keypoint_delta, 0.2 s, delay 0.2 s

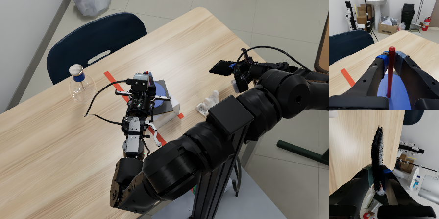R 233 1010 777, -62 55 56, -40 -83 39, 2. L -52 919 684, 14 6 99, 99 0 -14, 6. Camera 1150, 0 86 52, 100 0 0

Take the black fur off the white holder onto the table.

R534530516513503508516512506 L512516513498497500510497499
